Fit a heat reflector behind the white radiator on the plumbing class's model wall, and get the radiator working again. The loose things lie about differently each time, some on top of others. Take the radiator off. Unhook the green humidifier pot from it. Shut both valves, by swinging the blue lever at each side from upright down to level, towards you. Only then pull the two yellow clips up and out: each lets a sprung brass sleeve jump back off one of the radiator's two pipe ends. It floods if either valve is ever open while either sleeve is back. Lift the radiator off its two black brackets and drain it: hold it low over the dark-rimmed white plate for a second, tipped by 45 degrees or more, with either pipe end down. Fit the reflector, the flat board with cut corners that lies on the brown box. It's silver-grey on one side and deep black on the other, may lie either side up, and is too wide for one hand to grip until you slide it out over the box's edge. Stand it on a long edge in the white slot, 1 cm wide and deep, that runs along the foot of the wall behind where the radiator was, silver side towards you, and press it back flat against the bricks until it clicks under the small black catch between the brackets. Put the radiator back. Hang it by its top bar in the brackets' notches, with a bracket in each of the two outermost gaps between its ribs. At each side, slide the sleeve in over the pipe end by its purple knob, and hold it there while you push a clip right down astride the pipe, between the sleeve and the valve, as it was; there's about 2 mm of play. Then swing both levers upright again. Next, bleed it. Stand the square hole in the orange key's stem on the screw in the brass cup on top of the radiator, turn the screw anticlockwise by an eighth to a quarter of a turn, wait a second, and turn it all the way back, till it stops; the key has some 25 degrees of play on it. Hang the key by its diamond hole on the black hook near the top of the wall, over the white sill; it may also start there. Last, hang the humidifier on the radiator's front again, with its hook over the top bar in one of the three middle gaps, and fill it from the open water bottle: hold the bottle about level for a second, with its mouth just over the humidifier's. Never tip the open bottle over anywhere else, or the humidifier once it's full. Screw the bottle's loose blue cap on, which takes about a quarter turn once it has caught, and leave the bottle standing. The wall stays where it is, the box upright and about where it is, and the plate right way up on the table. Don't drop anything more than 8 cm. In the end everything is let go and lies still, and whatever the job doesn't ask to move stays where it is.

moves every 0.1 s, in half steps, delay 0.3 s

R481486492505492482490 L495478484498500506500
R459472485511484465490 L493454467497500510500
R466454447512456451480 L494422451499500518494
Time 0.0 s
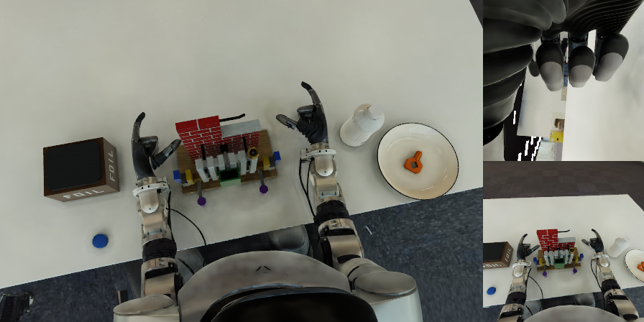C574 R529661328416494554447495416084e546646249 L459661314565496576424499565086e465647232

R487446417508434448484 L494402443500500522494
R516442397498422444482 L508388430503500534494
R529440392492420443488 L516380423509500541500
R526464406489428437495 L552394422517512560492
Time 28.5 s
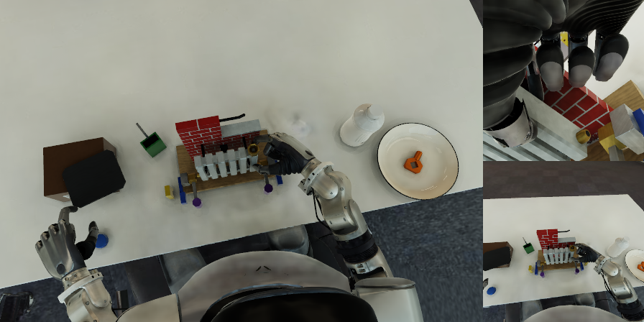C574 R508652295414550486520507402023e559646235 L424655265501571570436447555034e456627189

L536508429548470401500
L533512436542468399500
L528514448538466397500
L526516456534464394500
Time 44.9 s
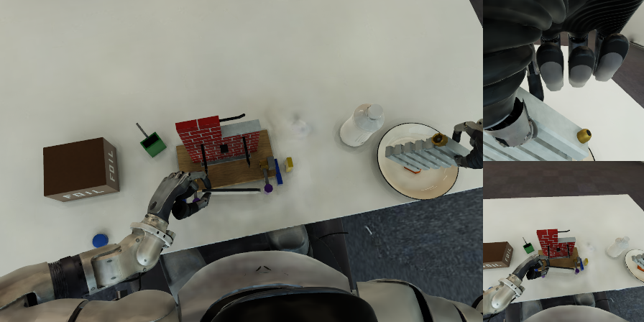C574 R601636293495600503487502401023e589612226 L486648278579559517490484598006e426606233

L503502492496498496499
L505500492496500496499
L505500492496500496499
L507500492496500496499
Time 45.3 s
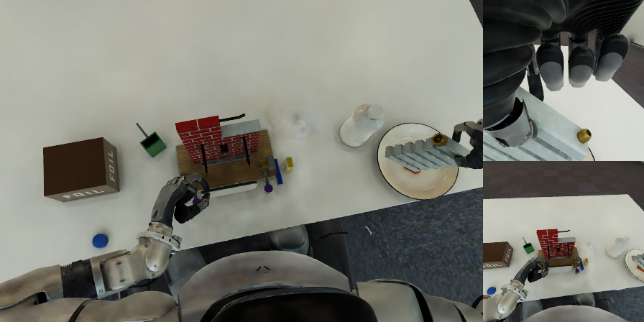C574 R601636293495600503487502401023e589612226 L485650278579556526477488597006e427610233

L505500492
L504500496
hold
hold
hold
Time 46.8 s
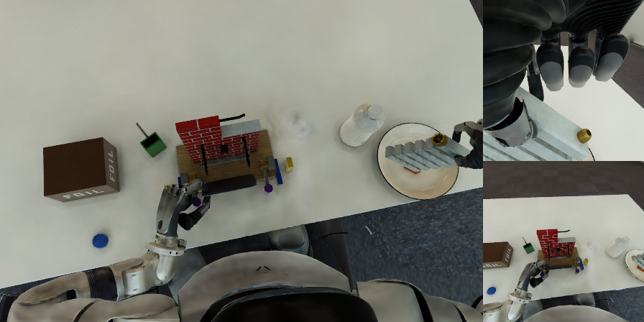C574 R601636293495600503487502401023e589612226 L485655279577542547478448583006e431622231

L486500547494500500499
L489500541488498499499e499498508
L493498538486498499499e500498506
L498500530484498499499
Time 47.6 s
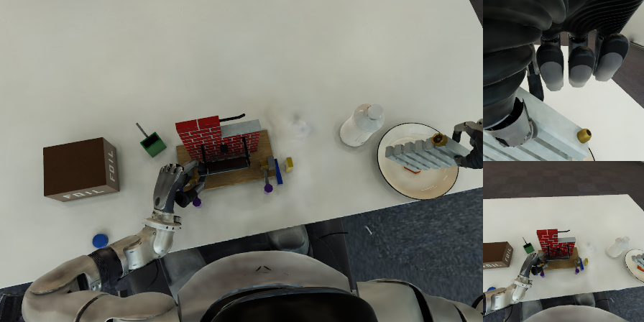C574 R601636293495600503487502401023e589612226 L482658290577544545480449584006e433624235

L500506506494500500499
hold
hold
hold
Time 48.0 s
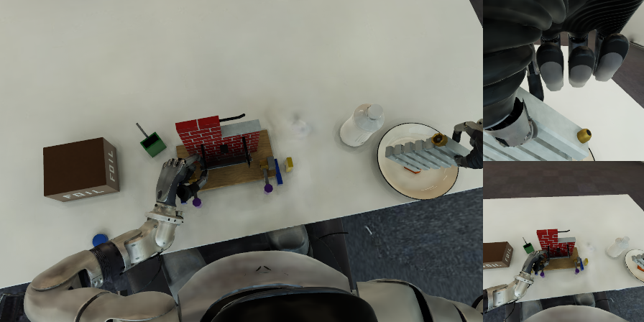C574 R601636293495600503487502401023e589612226 L483659293578546543478456587006e433624237

hold
hold
hold
hold
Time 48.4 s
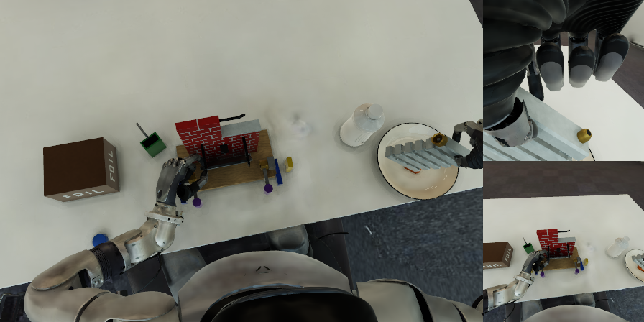C574 R601636293495600503487502401023e589612226 L483659293578546542478456587006e433624237

L500500502500500502514
L500500502500500502513
L500500500500500502506
hold
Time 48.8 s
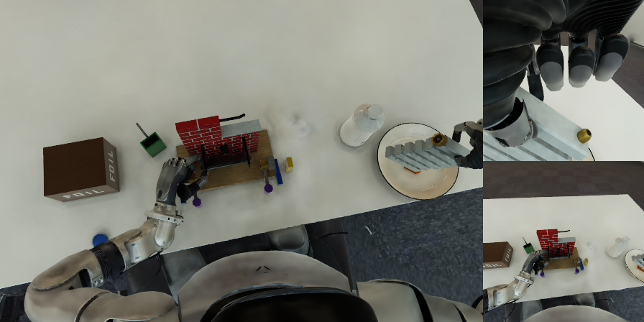C574 R601636293495600503487502401023e589612226 L483659293578546542479457588006e433624237

hold
hold
L478492494
L459486489
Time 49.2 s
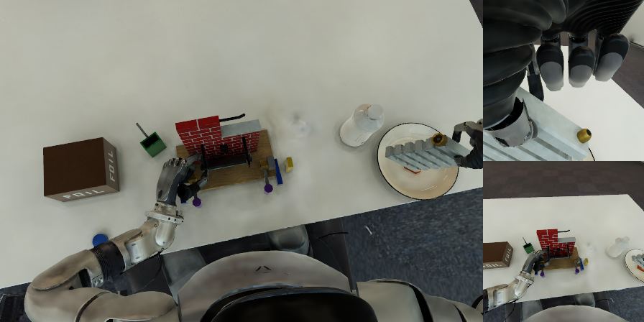C574 R601636293495600503487502401023e589612226 L483659293578547541479457588010e433624236

L455484486498496498510
L463486491498492498510
L472490500496488498524
L478494504494484500521
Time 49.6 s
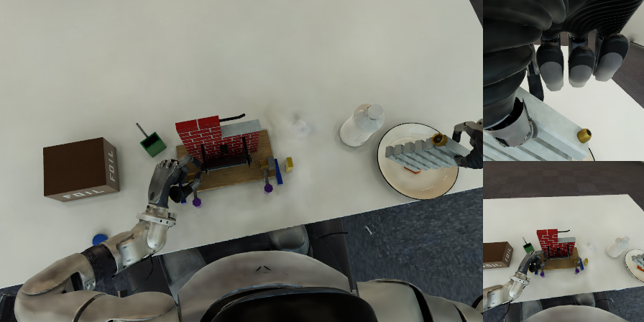C574 R601636293495600503487502401023e589612226 L478658291577548542479457588013e431622235

L479498508494482500528
L479500508494482502521
L481500511496484502527
L483498511496486502520
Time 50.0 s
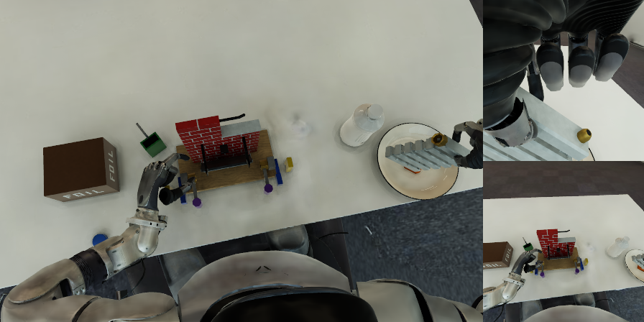C574 R601636293495600503487502401023e589612226 L473657291573549547471460587046e429618233

L479500516492480501516
L474500522490472501509
L506514523494478502505
L541526519498488500500
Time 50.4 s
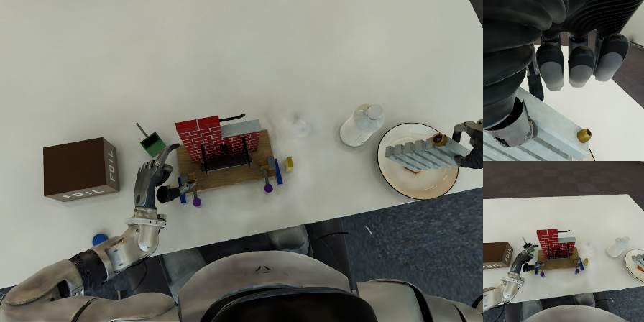C574 R601636293495600503487502401023e589612226 L471657293569551551465462585073e429618233

L537522511
L519512518
L514502529
L511494541
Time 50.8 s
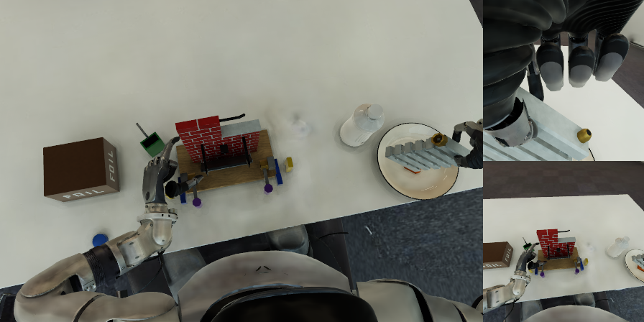C574 R601636293495600503487502401023e589612226 L474659296564551557455466582078e432622236

L497492540
L491488533
L494492530
L496492528
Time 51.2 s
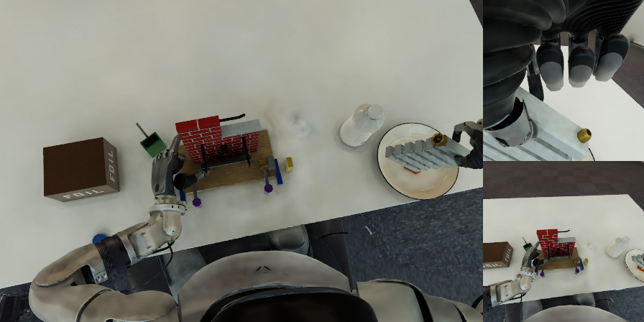C574 R601636293495600503487502401023e589612226 L476659301563552557455465582078e434625239

L494494526
L494492520
L495492514
L497492510
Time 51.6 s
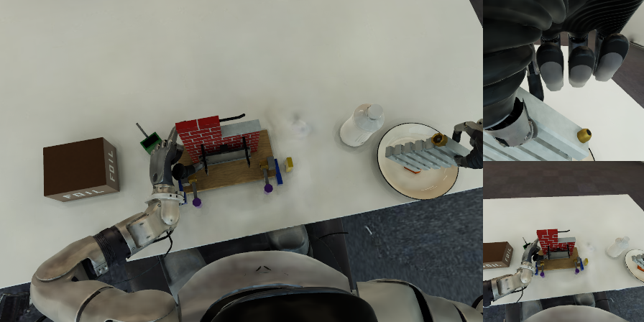C574 R601636293495600503487502401023e589612226 L476659305563553556456466583079e434624241

L498492502
L500492496
L501492492
L503494490
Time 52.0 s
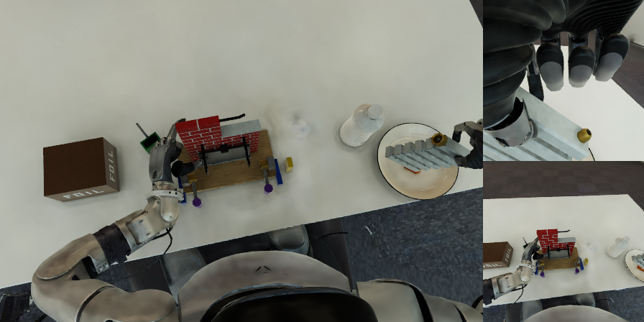C574 R601636293495600503487502401023e589612226 L475659306563554556455466583079e434624242

L500496494
hold
hold
hold
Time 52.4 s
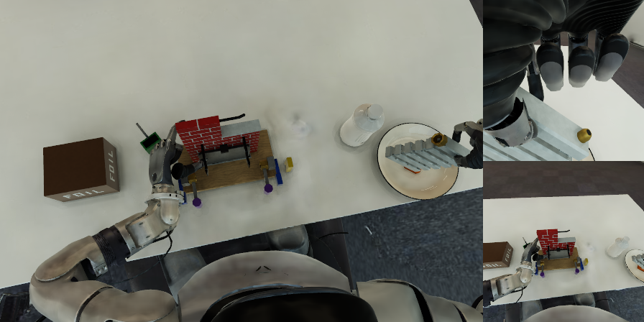C574 R601636293495600503487502401023e589612226 L476658305563553557454466582079e434624241

R493500489504502522490 L476494494
R487498481509502543490 L453488488
R464494469512502571490 L440490467492508499489
R445490464515502583490 L444492453484514497489
R404494466512494579490 L459508433470524498466
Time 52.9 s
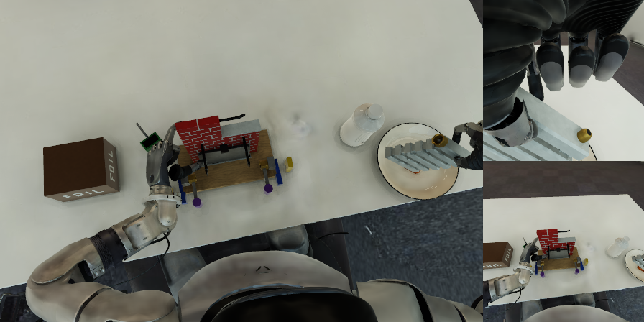C574 R601636292489599504486502401023e589614225 L472658303562554557454466582079e433622239

R376496476509488565490 L476522422460530497471
R357502483506482555490 L482530424460526499489
R351510484504480552490 L481534432464520501500
R349512482502478554490 L482532452472514504500
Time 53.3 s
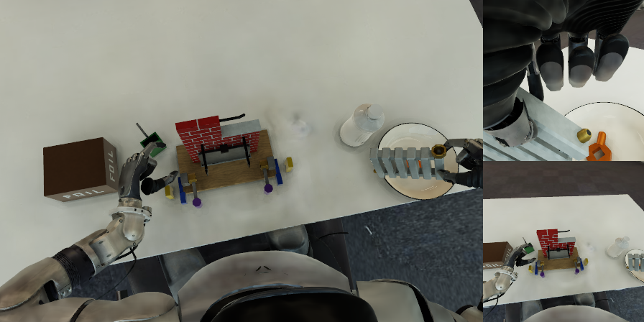C574 R590637286447584511483502402023e585621220 L462658294566562543463476590047e427612233

R349510480502478556490 L481530466477510506500
R349504476499476562490 L485520483488504505500
R348498474497474566490 L489510491494500504500
R348486470494470570490 L492506495
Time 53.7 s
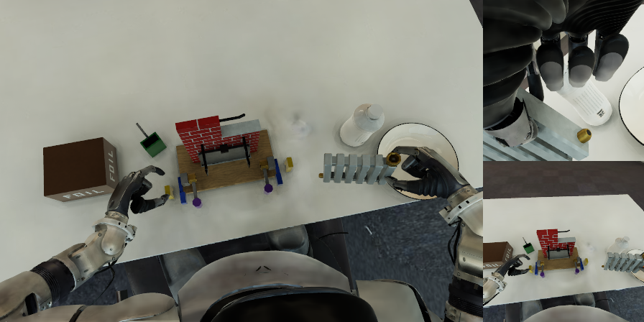C574 R566638284422563508492502400023e579629215 L459663283569569522475494597042e426606229

R348476468496468572490 L494506496
R350474470495468566490 L494504498
R350472474495468558490 L494504498
R368504494503476514490 L494504498
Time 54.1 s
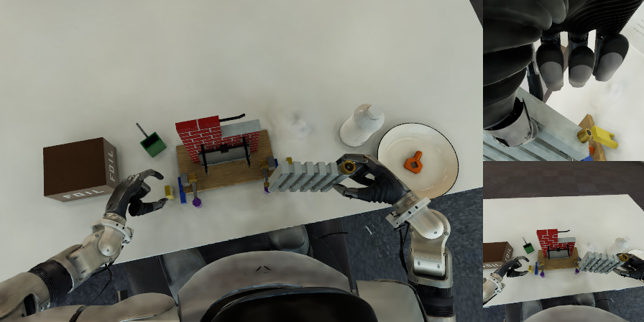C574 R542638281404529497503500400023e571636214 L458665281568571519477497597042e426605229

R387538511510484473490 L494504498
R420560520514492449490 L496502500
R444564520517498443490
R463554515514498453490
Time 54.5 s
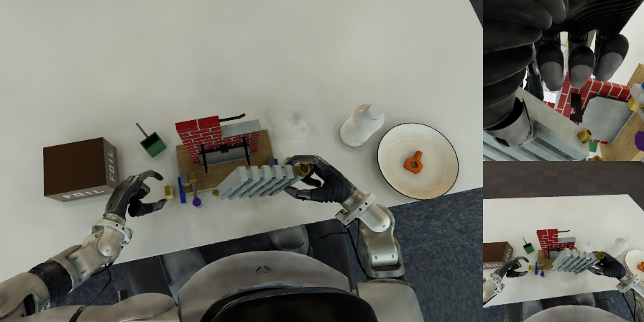C574 R520637280402509485516502401023e564642218 L458665281568571518477497597042e426605229

R469542510511498465490
R476520500505496482490
R479506492502494494490
R481494488502494502490
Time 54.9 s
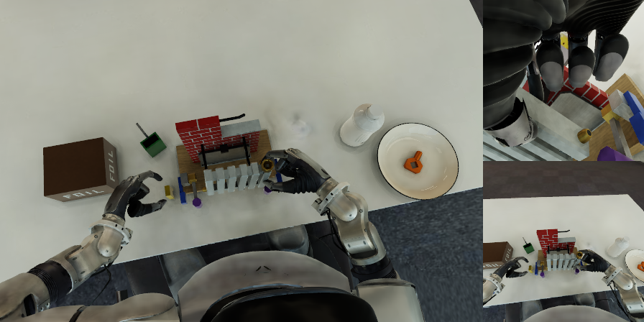C574 R513648286410543487516505401023e564644225 L458665281568571518476498597041e426605229

R481492488502494504490
R481490488502494506490
R481490488504494506490
R485492491502494504490
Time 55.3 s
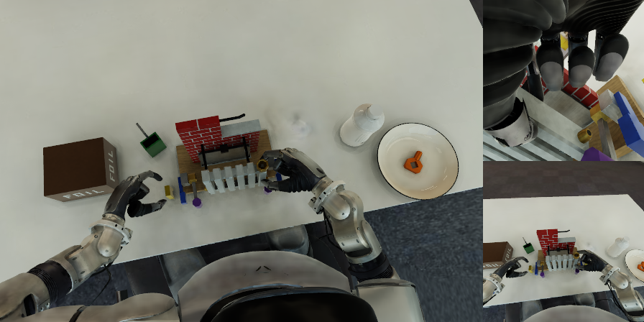C574 R513651287413549488516505401023e564644227 L458665281568571518476498597041e426605229

R489494493
R494496498
R496498500
hold
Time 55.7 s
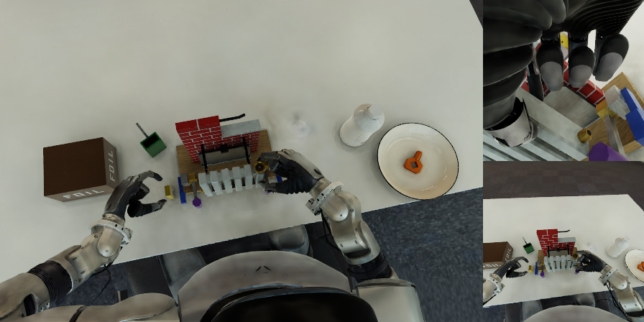C574 R511650285413548487518506402023e563644226 L458665281568571518476498597041e426605229

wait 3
R499508514502500502490 L508514503
R496518528504498504490 L515528507
R495518538 L517534507500500500493
R493512538 L514530505500502502493
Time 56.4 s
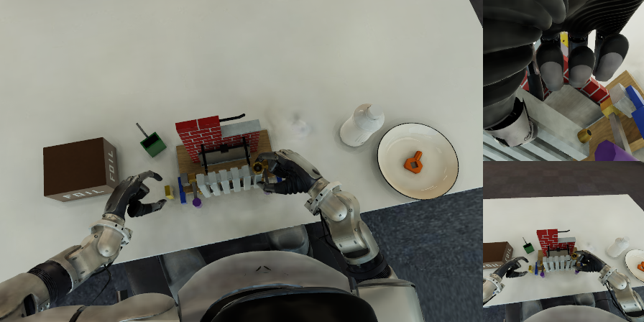C574 R510650285413547486519506402023e563645227 L458666281568571518476498597041e426606229

R493506534 L506518502502502502476
R495506532 L502508500502502502479
R498504520 L502502500502502502492
R499502510 L504502498500502502492
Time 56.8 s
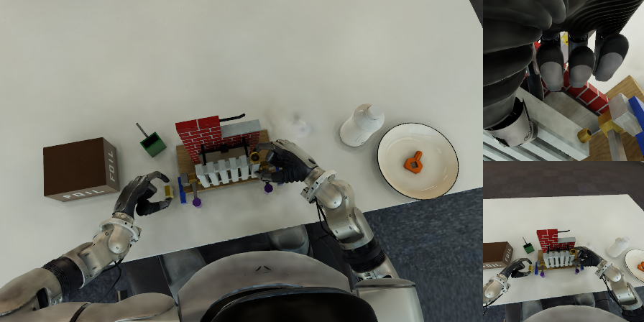C574 R509652292413547487519508402023e562645232 L460671282569570518476499597028e427610230

R500510502 L504502498500502502492
R500518502 L504502498
R500524502 L504474498
R500526500 L504448498
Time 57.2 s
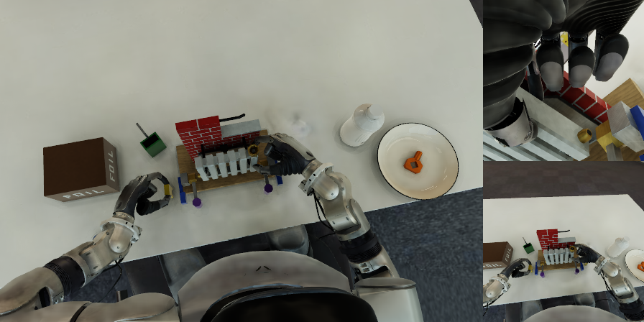C574 R509653295413547486519507402023e561646235 L460671282568571518476498597023e427611231

R500518500 L515426507504500502490
R502510500 L527424518506498502490
R502508500 L530432520508496505490
R502508500 L519456514504496502490
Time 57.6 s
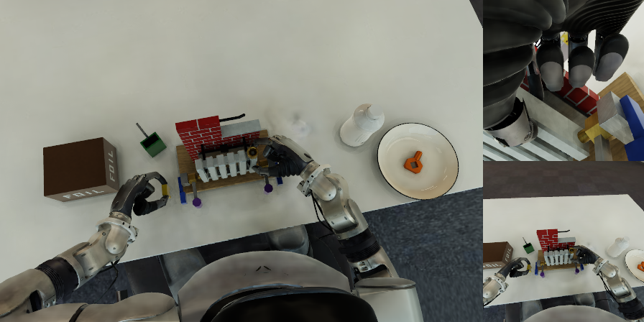C574 R508656295413547486520509402023e561646235 L460666282566573517477497597023e426606230

R502508500 L525474512500496496490
R502508500 L529482514499496490490
R502506500 L533484515499498490490
R502506500 L527486512499498492490
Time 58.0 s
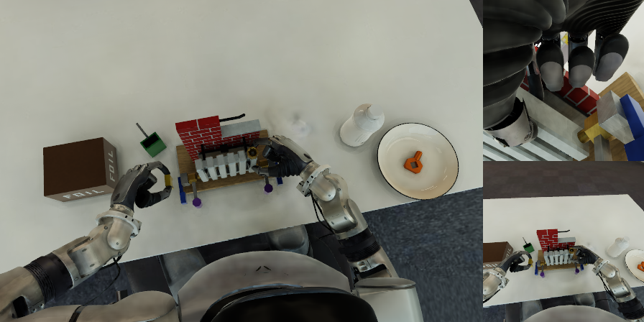C574 R508656295412546487520510402023e561646235 L464656285564574520476494597023e426601231

R502506500 L521488510498498494490
R502506500 L517496509
R502506500 L515500509500500498490
R502506500 L515504509500502498490
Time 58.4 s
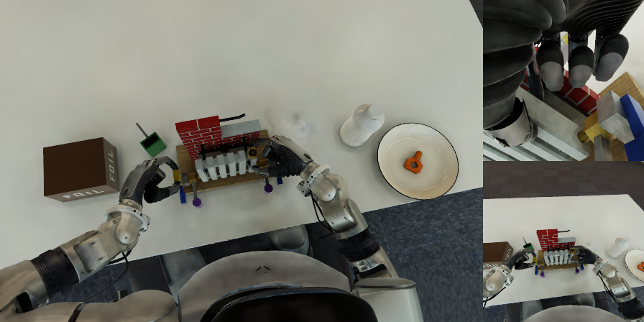C574 R508656295412546487520509402023e561646235 L469654286567571520475496597023e426602232

R502506500 L513504509500504500490
R502506500 L511504509
R502506500 L506502506
R502506500 L504500504
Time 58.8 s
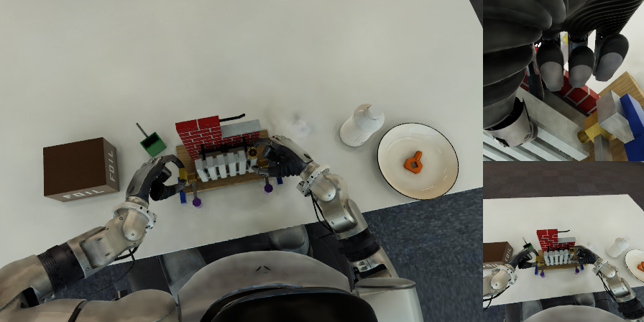C574 R508656295412546487520509402023e561646235 L471655287568571519475498597022e426604234

R502506500 L502498502
R502506500 L504496502
R502506500 L502496502
R502506500 L502496502
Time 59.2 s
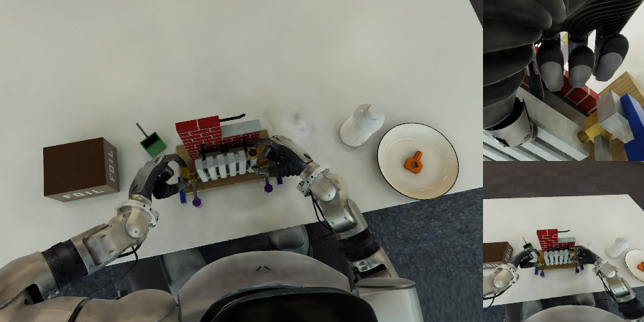C574 R508656295412546487520509402023e561646235 L472656288568571518476498597022e426605235

R502506500 L502496502
R502506500 L502496502
R502506500 L502496502
R502506500
R502506500
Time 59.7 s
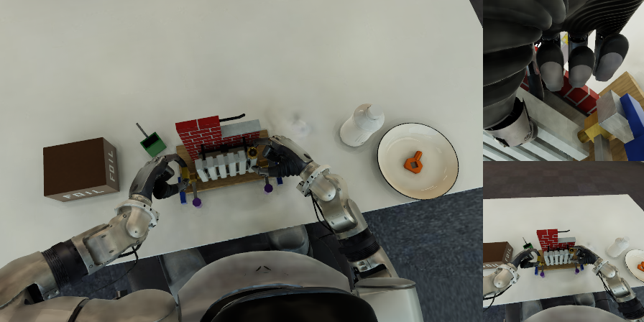C574 R508656295412546487520509402023e561646235 L472656288568571518476498597022e426605235

R502506500
R502506500
R502506500
R502506500498502498514
R502506500498502498505
R502506500
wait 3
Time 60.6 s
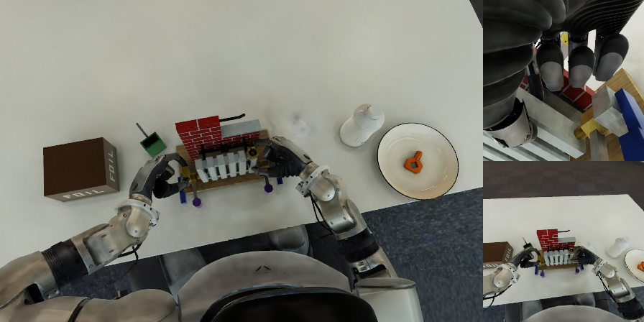C574 R508657295412546486519507402025e561646235 L473655288568571518476498597022e426605235

hold
R500496500500500500514
R500498500500500500514
R502498500500500500507
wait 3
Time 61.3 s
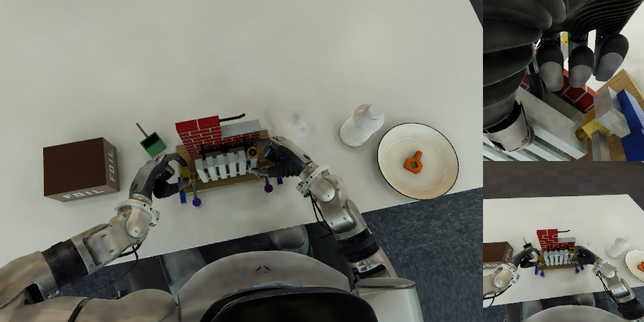C574 R508657295412546487519508402032e561646235 L473655288568571518476498597022e426605235

R524490500502500498500
R548478500504500496500
R564476475532494476506
R568478449557486458506
R526476428574466450508
R482468422576448452506
